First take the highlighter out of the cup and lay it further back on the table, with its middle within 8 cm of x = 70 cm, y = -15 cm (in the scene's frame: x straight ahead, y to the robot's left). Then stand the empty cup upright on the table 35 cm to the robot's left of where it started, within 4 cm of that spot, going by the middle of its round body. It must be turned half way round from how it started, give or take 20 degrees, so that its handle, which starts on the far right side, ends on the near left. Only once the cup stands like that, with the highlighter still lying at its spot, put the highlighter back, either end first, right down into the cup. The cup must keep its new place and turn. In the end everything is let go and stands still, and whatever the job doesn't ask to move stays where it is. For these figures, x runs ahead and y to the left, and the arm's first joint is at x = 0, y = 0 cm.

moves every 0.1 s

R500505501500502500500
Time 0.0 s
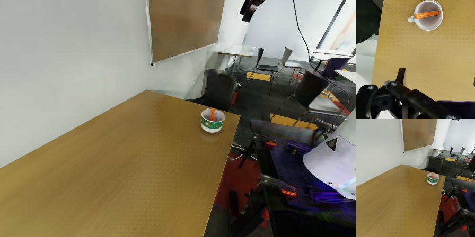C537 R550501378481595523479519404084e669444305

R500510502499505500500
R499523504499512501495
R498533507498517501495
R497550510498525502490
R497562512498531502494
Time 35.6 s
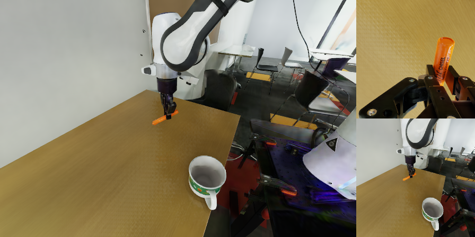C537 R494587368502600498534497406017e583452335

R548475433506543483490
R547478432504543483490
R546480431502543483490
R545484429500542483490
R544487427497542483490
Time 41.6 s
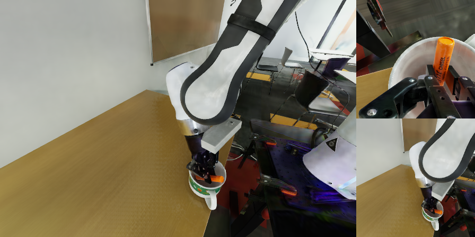C537 R531605310532589467429499430017e580451321

R501499500500500500518
R501499500501500500518
R501498500501500500511
R498491503
R495483506
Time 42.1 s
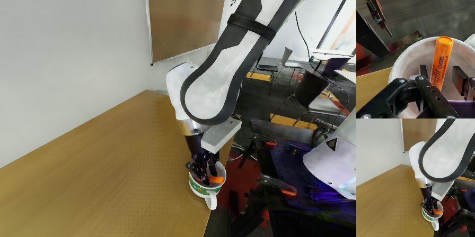C537 R531605310531589467429499430035e581451321

R490468511
R488454516
R488441521
R489433524
R493437522502500497500
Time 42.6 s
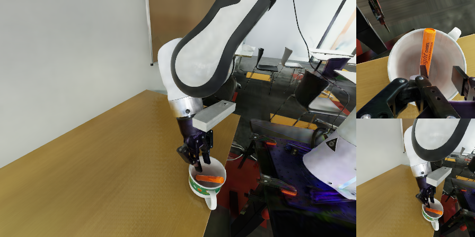C537 R524591314529589465429496430035e586447322

R496444520502500497500
R500458516503500497500
R503468513503500496500
R506480510503500496500
R508487508503500496500
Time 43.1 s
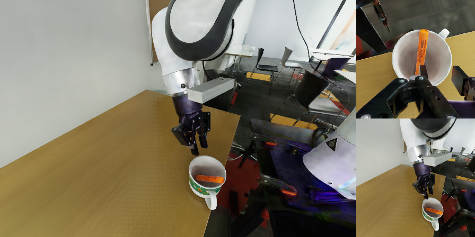C537 R520579317529589464429495430035e592444323

R508492508503500496500
R509493508503500496500
R509493508503500496500
R508493508503500496500
R506493506503500497500
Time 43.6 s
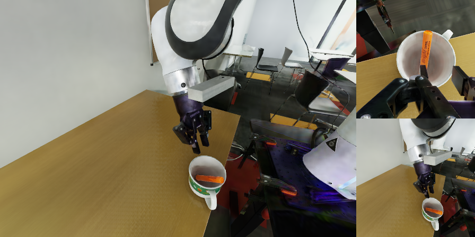C537 R522578318531589466429497430035e593443323

R504494503
R502496501
R501498499
hold
R501502498
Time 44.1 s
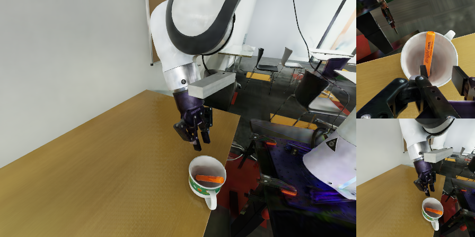C537 R522576319532589467429499430035e594443323

R501502499
R501502499
R501502500
R501502500
hold
hold
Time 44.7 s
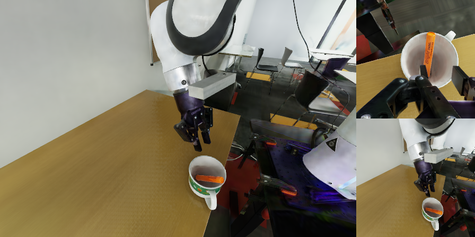C537 R523577319532589467429500430035e594443323

hold
hold
hold
hold
hold
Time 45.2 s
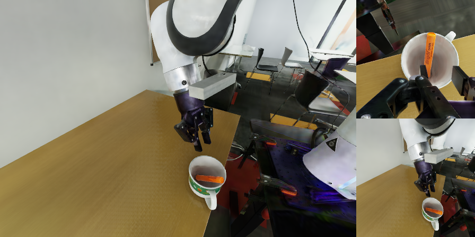C537 R523577319532589467429500430035e594443323

hold
hold
hold
hold
hold
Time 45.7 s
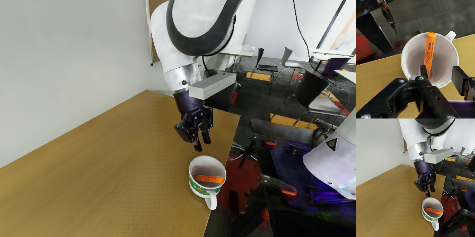C537 R523577319532589467429500430035e594443323

hold
hold
hold
hold
hold
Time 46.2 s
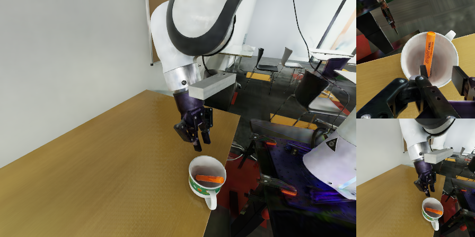C537 R523577319532589467429499430035e594443323

done
